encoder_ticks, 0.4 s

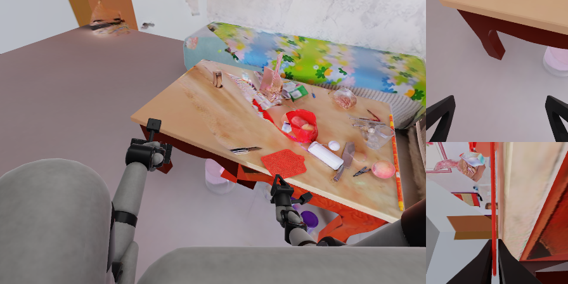R joints 4 -8 23 -45 69 9 -50, 556 -207 8, 100 -4 0, 0 1 -100, 5. L joints 6 16 0 -107 1 51 -1, 587 276 134, 72 12 -68, -3 -98 -20, 89. Torso joints 473. Base. Camera 64 60 715, 70 0 -72, 0 -100 1
2098,1958,2310,1535,2832,2151,1477,5,2115,2233,2051,831,2064,2623,2039,89,473,0,0,2048

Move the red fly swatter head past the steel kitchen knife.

2098,1960,2310,1539,2832,2149,1477,40,2115,2233,2051,831,2064,2623,2039,89,473,0,0,2048
